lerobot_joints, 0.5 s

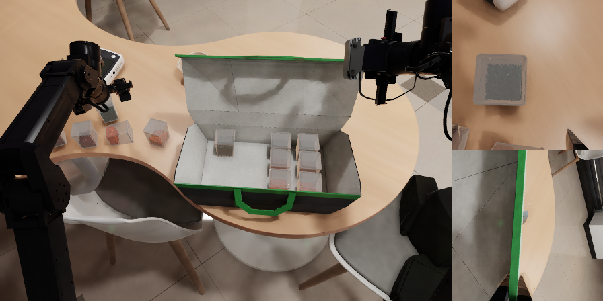R joints -3 109 113 -43 -30 -89, 533 -253 271, 68 44 -59, 67 -5 74, 5. L joints 2 131 123 -47 -9 -15, 585 368 107, 51 20 -83, 37 -93 0, 75. Camera 0 -1 704, 57 4 -82, 2 -100 -4
{"right_j1.pos": -3.4, "right_j2.pos": 108.7, "right_j3.pos": 112.7, "right_j4.pos": -42.7, "right_j5.pos": -29.9, "right_j6.pos": -89.4, "right_grip.pos": 5, "left_j1.pos": 2.0, "left_j2.pos": 131.3, "left_j3.pos": 123.5, "left_j4.pos": -47.0, "left_j5.pos": -8.7, "left_j6.pos": -15.3, "left_grip.pos": 85}

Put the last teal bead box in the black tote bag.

{"right_j1.pos": -3.4, "right_j2.pos": 108.7, "right_j3.pos": 112.7, "right_j4.pos": -42.7, "right_j5.pos": -29.9, "right_j6.pos": -89.4, "right_grip.pos": 0, "left_j1.pos": 3.8, "left_j2.pos": 134.9, "left_j3.pos": 128.9, "left_j4.pos": -48.5, "left_j5.pos": -8.4, "left_j6.pos": -15.1, "left_grip.pos": 86}
